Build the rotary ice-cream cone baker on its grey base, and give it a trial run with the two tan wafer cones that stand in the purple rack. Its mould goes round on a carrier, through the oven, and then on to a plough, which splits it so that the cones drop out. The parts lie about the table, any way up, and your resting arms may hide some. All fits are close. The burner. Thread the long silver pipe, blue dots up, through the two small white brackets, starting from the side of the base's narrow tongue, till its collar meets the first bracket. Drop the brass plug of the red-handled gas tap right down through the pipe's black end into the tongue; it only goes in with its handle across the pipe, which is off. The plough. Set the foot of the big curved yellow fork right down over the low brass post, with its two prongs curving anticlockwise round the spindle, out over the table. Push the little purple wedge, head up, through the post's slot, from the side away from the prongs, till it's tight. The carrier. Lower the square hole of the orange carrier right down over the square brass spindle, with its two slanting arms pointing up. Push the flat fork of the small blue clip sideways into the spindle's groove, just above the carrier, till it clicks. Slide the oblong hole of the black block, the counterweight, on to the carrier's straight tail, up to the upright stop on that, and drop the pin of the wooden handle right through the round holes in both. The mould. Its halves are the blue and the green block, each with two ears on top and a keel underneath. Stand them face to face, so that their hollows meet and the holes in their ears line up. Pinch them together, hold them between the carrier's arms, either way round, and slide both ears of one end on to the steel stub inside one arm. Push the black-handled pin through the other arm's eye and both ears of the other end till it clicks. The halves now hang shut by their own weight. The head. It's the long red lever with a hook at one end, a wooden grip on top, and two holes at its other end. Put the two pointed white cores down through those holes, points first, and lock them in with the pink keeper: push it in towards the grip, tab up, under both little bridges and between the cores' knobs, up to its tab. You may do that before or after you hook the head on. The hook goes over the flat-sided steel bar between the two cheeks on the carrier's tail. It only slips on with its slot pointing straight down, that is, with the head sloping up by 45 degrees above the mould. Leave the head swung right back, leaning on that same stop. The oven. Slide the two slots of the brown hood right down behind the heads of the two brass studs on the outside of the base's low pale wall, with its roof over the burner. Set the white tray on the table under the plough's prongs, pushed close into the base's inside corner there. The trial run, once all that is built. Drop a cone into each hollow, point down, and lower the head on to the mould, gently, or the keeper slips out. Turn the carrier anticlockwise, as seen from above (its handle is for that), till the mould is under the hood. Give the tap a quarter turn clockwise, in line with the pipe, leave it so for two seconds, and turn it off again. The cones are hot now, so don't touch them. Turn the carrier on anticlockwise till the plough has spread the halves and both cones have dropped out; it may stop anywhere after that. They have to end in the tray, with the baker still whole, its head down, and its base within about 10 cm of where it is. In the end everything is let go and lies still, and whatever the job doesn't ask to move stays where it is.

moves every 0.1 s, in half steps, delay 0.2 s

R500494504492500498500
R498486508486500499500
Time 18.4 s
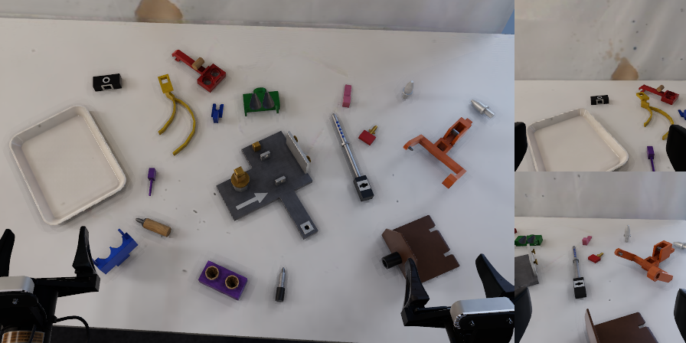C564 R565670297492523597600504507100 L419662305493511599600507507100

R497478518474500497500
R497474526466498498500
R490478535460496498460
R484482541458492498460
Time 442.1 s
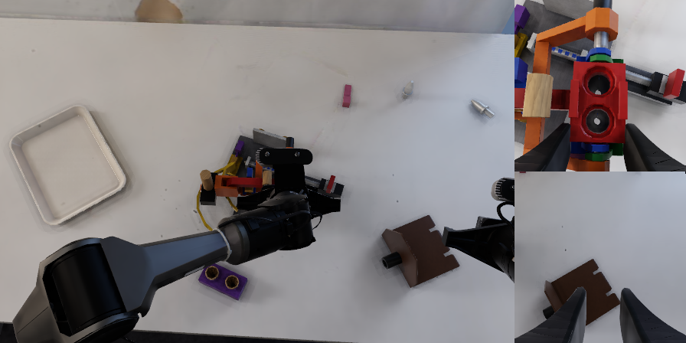C564 R577656306512579561599498483023 L509692331503587549600498497038

hold
R505492522496492496506 L502502500498502500514
R510486544492486492506 L502502500498502500509
R515480565491480490500 L500486492500502500507
R518478577491478490500 L499464486
R518480575491478490500 L499452482
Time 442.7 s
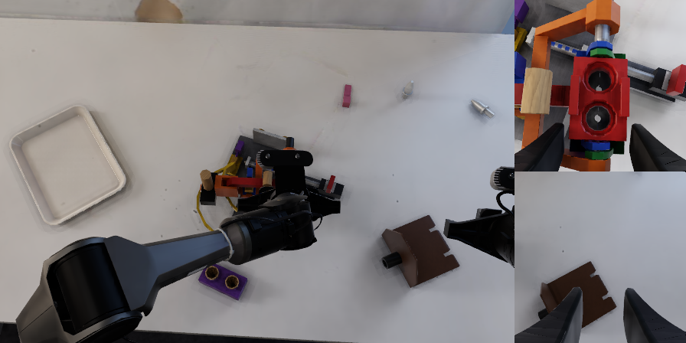C564 R579655311511581558599494489028 L509694330502588548600499497047

R522486577491476490500 L483440491502502498500
R524496579491476490500 L468432504502500498500
R526498579491476490500 L454428510
R517498553496484494500 L463446512
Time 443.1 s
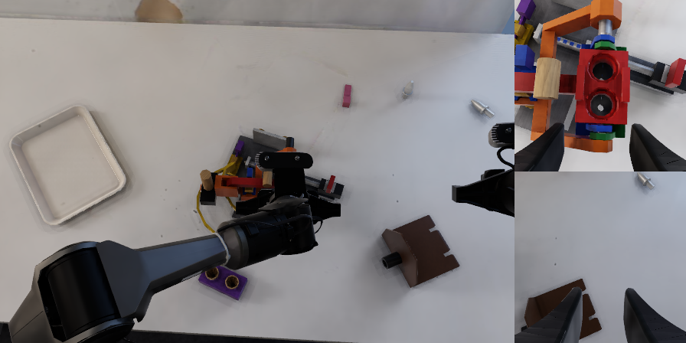C564 R583654325509584554599488503028 L508688328502588547600499497047

R521502553496484494500 L449456519500498500500
R525506561496482494500 L433462528
R532510572494478492500 L422458532498498500500
R523506551496484494500 L441464525
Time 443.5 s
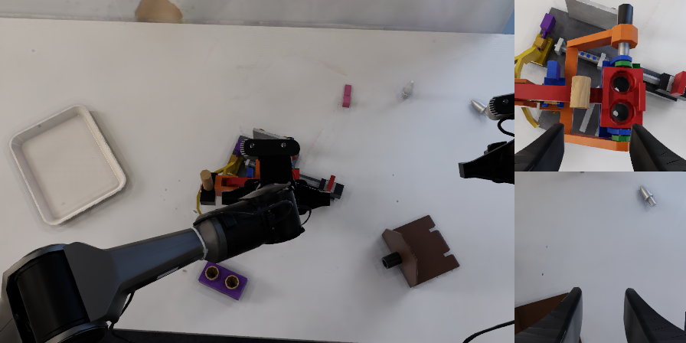C564 R587656335507585552598484513028 L501682330501588547600499499047

R523510549498484496500 L441464521
R529516555496482496500 L433462518500500500500
R536522566496478494500 L419458522
R524514545498484496500 L441466517
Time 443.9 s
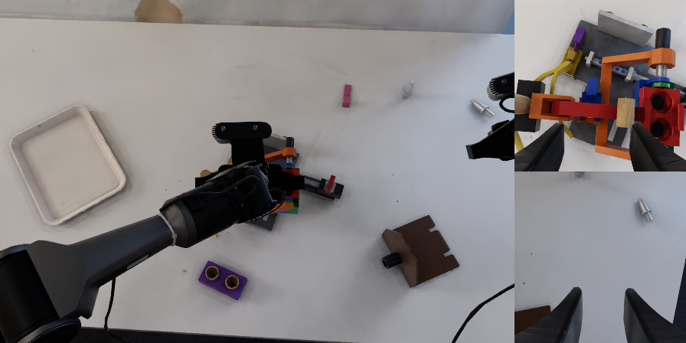C564 R592659345505587550595481524028 L490678334500589545600499501047

R524518541498484496500 L439466513502500500500
R529522549498484496500 L430466510
R537532560498480496500 L416462510
R526522541498486498500 L438468509
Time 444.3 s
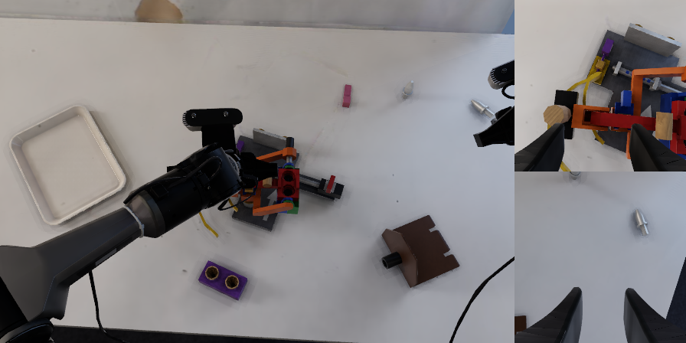C564 R597664354503588548592479533028 L480674337499590544600500503047

R526526537498484498500 L440470505504500500500
R530530542498484496500 L432468502
R539540550498480496500 L418464500
R528528533498486498500 L440470501
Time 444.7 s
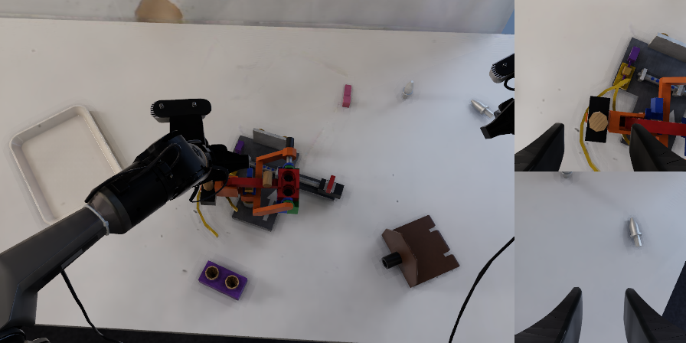C564 R602670362500589546588478542028 L469671338498590544600500505047

R528530531500486498500 L440470497504502500500
R530536534500484498500 L432470494506500500500
R538546542500480496500 L417466490506500500500
R528532529500486498500 L439472491
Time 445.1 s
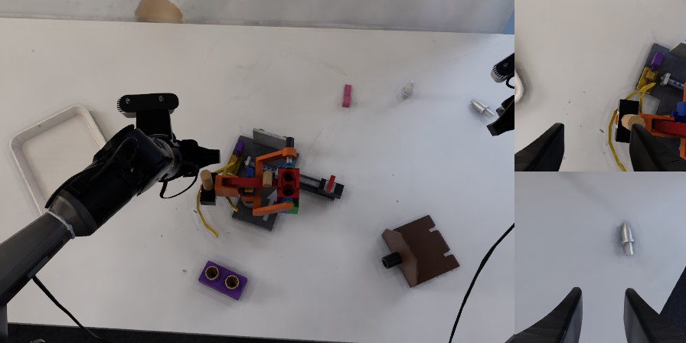C564 R607678368498589545583477550028 L458667338498590544600500506047

R527534525500486498500 L441474487506502500500
R530540528502484498500 L433474482506502500500
R536552534502482498500 L421470476508500500500
R527536523502488500500 L443476483508502500500
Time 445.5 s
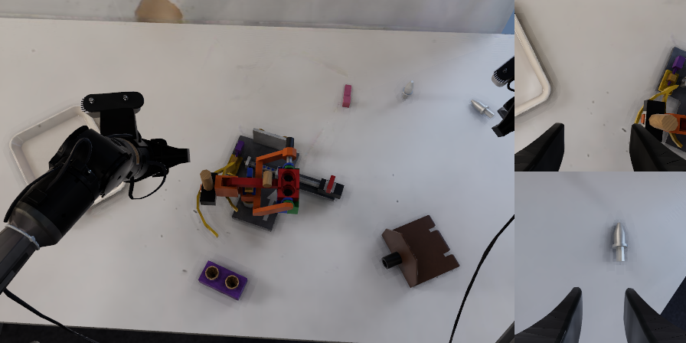C564 R613687373496590544578475558028 L448664336497589545600499508047

R523532519502490500500 L445478477508502502500
R521530521502490498500 L436478471510502501500
R523536527504488498500 L424474464512500501500
R517534523502492500500 L424474458514500503500
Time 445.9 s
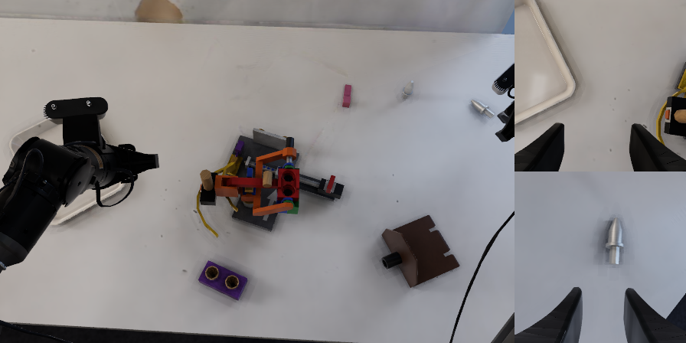C564 R617696377494590543574475563028 L437662332496589546600499509047

R509524520 L432476458516500505500
R503514516 L440478459514502505500
R501504514 L454482468514502505500
R499500514 L463484474512502505500
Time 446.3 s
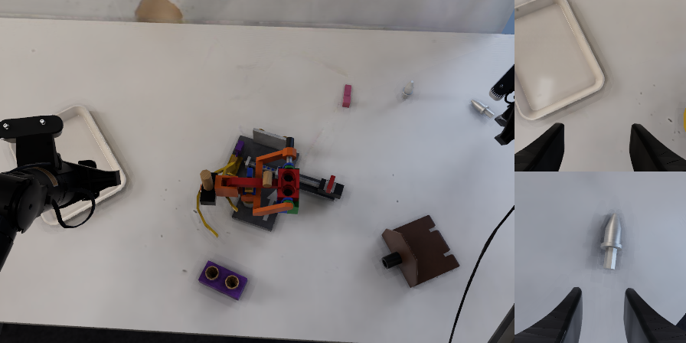C564 R619703379492591541571476566028 L425659324494586550599500511047

R499498514 L471486476512502505500
R497496514 L475486479512502503500
R497496514 L479488483512502503500
R497492512 L483488487510502505500
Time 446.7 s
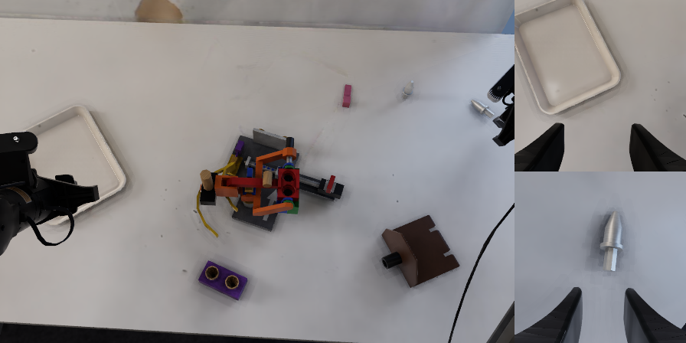C564 R619705380492591541571476566028 L420659320493585552599501512047

R497488510 L485488489510502505500
R496486508 L483488489510502505500
R496486508 L485488491510502505500
R496486508 L490488493510502503500
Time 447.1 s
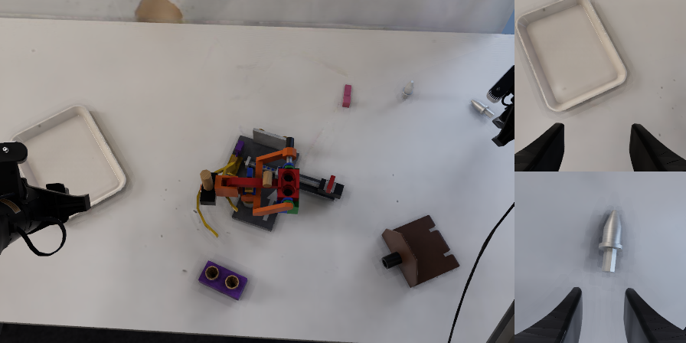C564 R620706380492591541571476566028 L417658317492584554599502512047

R496486508 L490488493510502503500
R496486508 L492490496508502504500
R498488506 L494490498508502504500
R498490506 L496490500508502504500
